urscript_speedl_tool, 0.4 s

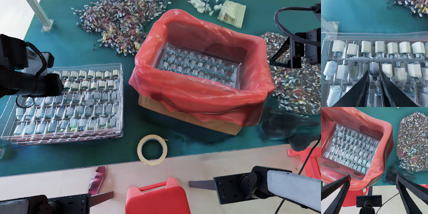R 342 248 266, -5 88 47, 99 0 10, 98. L -334 451 296, -6 85 52, 99 0 12, 25. Camera 550, 6 89 45, 100 -6 0

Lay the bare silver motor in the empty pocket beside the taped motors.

speedl(in_tool([0.000, 0.000, 0.000, 0.00, 0.00, 0.00]), a=5) # right
rq_move(0) # right
speedl(in_tool([0.027, 0.000, -0.030, 0.00, 0.01, 0.00]), a=5) # left
rq_move(190) # left
